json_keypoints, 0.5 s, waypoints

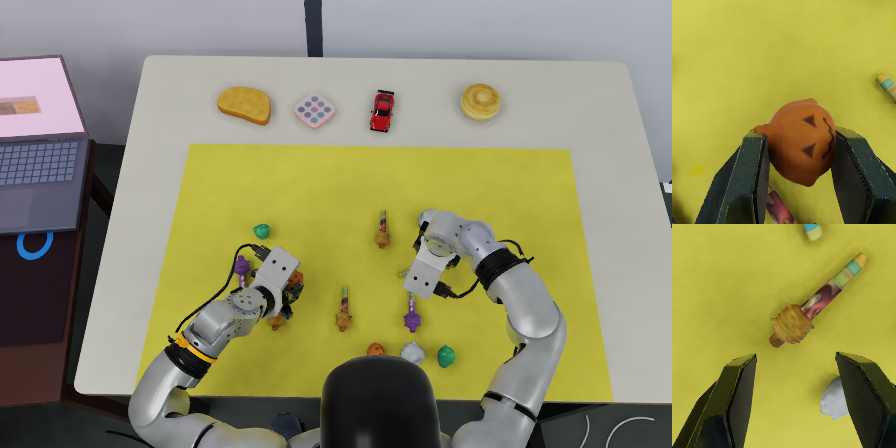R 351 -144 62, 14 -8 -99, 49 87 0, 46. L 312 111 56, 55 -43 -71, -60 -80 2, 28. Camera -10 42 972, 43 -1 -90, -2 -100 0
{"right": {"points": [334.3, -135.1, 180.9, 334.6, -172.7, 62.3, 366.9, -115.6, 62.4]}, "left": {"points": [246.1, 162.6, 141.8, 297.9, 91.7, 56.5, 326.8, 130.1, 55.7]}}

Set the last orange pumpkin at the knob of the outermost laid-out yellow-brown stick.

{"right": {"points": [334.2, -135.0, 180.9, 334.3, -172.8, 62.3, 366.9, -115.1, 62.4]}, "left": {"points": [172.1, 197.3, 145.8, 223.7, 125.5, 64.1, 238.0, 139.4, 63.3]}}
